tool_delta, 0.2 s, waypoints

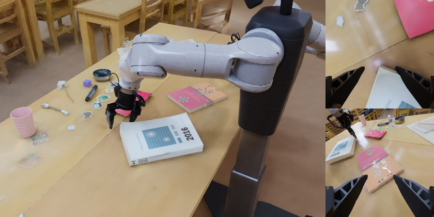R 283 734 1350, -70 67 -24, -9 25 96, 67. L -165 788 1025, -22 97 -10, 80 23 56, 82. Camera 829, 0 57 82, 100 0 0

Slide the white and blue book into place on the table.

R503501502497498517502 L477481507498497503500
